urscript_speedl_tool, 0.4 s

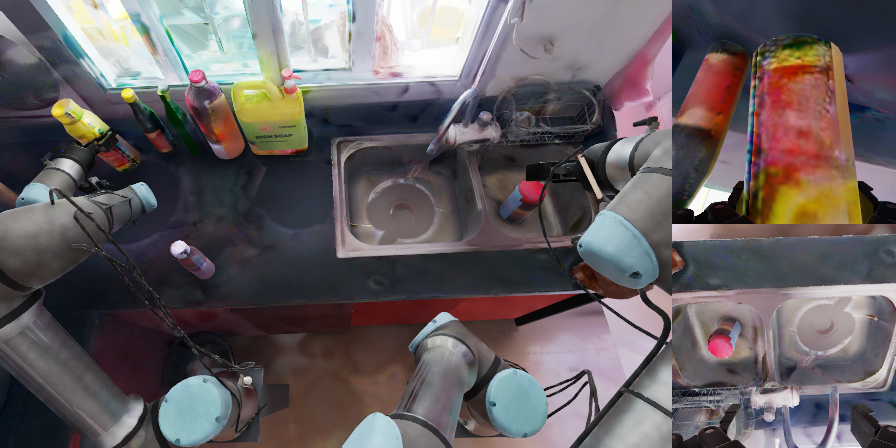R 376 575 342, -3 89 46, -100 -3 -1, 87. L -667 827 632, -5 40 91, -97 21 -14, 84. Camera 987, -2 92 40, 100 2 0

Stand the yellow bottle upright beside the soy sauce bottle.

speedl(in_tool([0.000, 0.000, 0.000, 0.00, 0.00, 0.00]), a=5) # right
rq_move(1) # right
speedl(in_tool([0.013, -0.012, 0.018, 0.01, -0.03, 0.15]), a=5) # left
rq_move(125) # left
